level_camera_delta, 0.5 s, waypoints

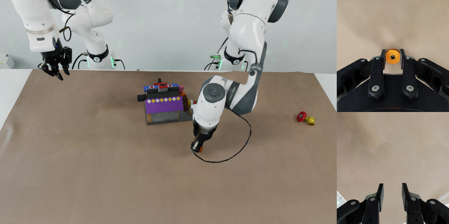R -390 601 626, -1 100 0, -50 -1 -87, 32. L 154 832 442, 0 100 -1, 55 1 83, 29. Camera 853, 2 80 60, 100 -3 0

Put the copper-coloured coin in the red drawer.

R500500500500500500499 L475336550490522498471
